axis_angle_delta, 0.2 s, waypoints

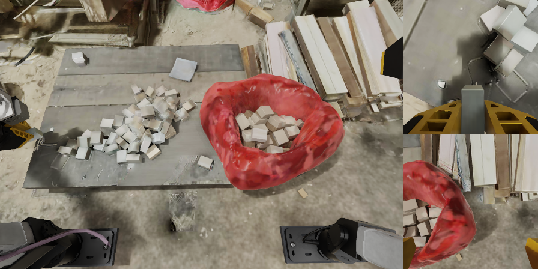R 276 -352 307, 49 1 -87, 1 -100 -1, 94. L 260 432 91, 23 -39 -89, -88 -47 -3, 16. Camera 52 0 548, 40 -1 -91, -1 -100 1

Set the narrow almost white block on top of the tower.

right position: 0.0 0.0 0.0; rotation: -0.19 -0.96 0.21 0.1
left position: 4.7 -0.1 1.0; rotation: -0.04 0.04 1.00 12.2; gripper: 0.0
